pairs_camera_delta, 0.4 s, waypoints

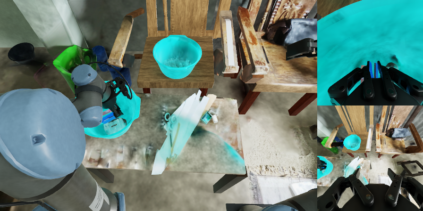R 368 -123 526, 2 0 100, 100 0 -2, 87. L -178 26 941, 21 40 89, 52 73 -45, 28. Camera 847, -3 -50 -86

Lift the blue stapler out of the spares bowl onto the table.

L: position x=-1 y=-19 z=-33 grip=-28
